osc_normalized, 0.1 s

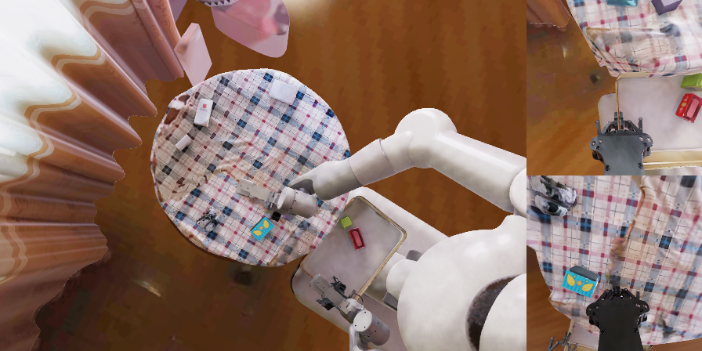R 407 10 22, 19 10 -98, 24 -97 -6, 0. L 145 136 -23, 46 -4 -89, -10 -100 0, 3. Camera 397 72 1423, 6 -9 -99, -85 -53 -1

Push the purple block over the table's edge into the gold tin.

[-0.072, -0.013, 0.003, 0.011, 0.006, -0.017, 1.00, 0.000, 0.000, 0.000, 0.000, 0.000, 0.000, 1.00]
